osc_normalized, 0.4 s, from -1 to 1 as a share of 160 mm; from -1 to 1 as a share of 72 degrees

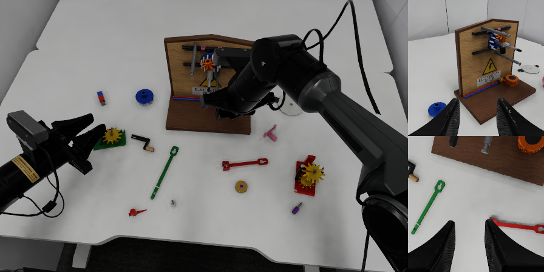R 369 -52 193, 16 30 -94, 31 -92 -24, 24. L 296 204 219, 82 -54 -17, -55 -84 0, 31. Camera 16 -43 702, 50 5 -87, 10 -99 0

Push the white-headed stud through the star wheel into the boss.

[-0.296, 0.100, -0.240, 0.041, 0.322, -0.291, 0.50, 0.000, 0.000, 0.000, 0.000, 0.000, 0.000, 0.36]
